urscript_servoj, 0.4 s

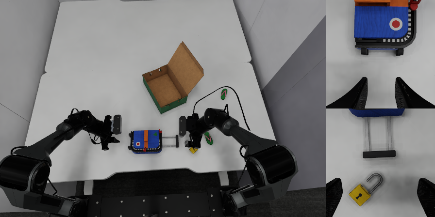R joints 18 94 -48 25 43 -85, 259 -153 90, 2 33 -94, 100 -9 -1, 85. L joints -14 95 -51 -28 46 96, 268 156 87, 0 -37 -93, -100 2 -1, 32. Camera -21 -36 939, 44 -2 -90, -5 -100 -1
servoj([0.3183, 1.6420, -0.8455, 0.4369, 0.7551, -1.4849]) # right
rq_move(37) # right
servoj([-0.2511, 1.6629, -0.8888, -0.4958, 0.8087, 1.6769]) # left
rq_move(174) # left

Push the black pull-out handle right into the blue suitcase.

servoj([0.3437, 1.6588, -0.8540, 0.4486, 0.7494, -1.5276]) # right
rq_move(203) # left
